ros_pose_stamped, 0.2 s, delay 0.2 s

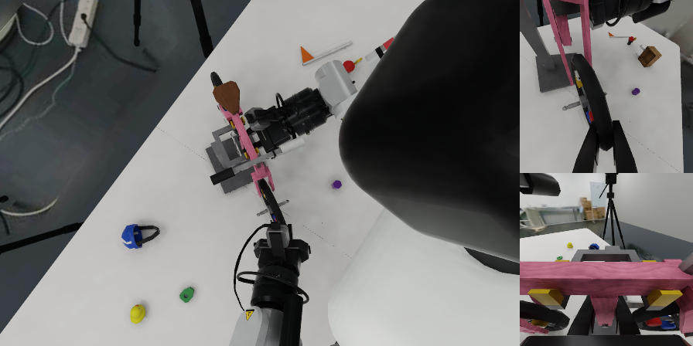R 321 -32 171, 48 81 -34, 86 -52 0, 22. L 134 83 134, 34 -79 -51, -79 -53 29, 16. Camera 187 109 928, 9 -13 -99, -82 -57 0
right_pose: {position: {x: 0.3212, y: -0.0324, z: 0.1713}, orientation: {x: -0.713, y: -0.403, z: -0.500, w: 0.282}}
right_gripper: {position: 0.0219}
left_pose: {position: {x: 0.1341, y: 0.0832, z: 0.1338}, orientation: {x: 0.799, y: -0.344, z: 0.360, w: 0.338}}
left_gripper: {position: 0.0160}

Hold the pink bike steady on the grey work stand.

right_gripper: {position: 0.0000}
left_pose: {position: {x: 0.1586, y: 0.0691, z: 0.1320}, orientation: {x: 0.797, y: -0.346, z: 0.361, w: 0.338}}
left_gripper: {position: 0.0000}
